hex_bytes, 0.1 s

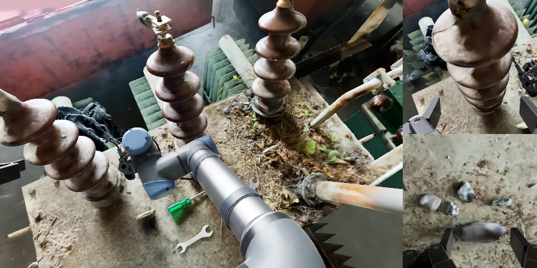R -161 845 209, 0 100 0, -45 0 89, 66. L -393 425 110, -4 87 48, 100 2 4, 87. Camera 857, 2 92 39, 100 -2 0

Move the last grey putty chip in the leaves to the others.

8008017CE8008008003FB800800800800800800009
